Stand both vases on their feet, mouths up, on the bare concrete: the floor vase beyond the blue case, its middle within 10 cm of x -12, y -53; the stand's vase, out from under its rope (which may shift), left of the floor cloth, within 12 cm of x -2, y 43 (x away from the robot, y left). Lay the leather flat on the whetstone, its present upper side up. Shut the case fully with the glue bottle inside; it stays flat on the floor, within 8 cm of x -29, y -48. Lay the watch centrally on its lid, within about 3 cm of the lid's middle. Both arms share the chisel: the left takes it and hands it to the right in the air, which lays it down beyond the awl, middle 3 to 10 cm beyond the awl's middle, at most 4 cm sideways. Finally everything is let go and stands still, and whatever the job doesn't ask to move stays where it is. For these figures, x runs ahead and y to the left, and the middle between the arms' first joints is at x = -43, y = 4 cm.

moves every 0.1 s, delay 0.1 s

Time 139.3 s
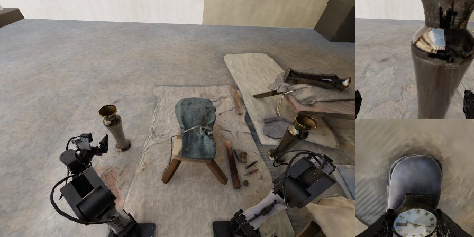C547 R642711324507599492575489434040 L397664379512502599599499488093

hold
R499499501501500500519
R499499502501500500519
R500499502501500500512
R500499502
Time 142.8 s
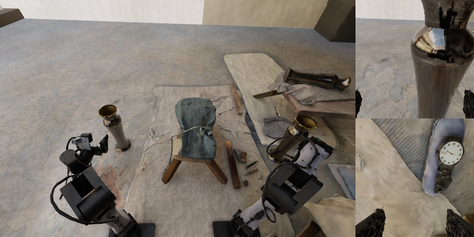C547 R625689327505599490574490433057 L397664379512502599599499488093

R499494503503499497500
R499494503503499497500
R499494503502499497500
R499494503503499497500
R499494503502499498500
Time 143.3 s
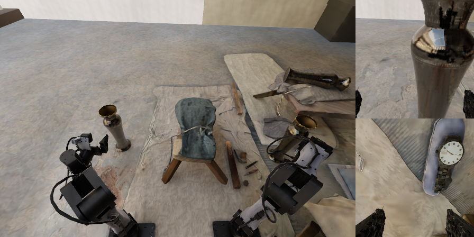C547 R625689327505599490574490433057 L397664379512502599599499488093

R499494503502499498500
R499494503503499497500
done
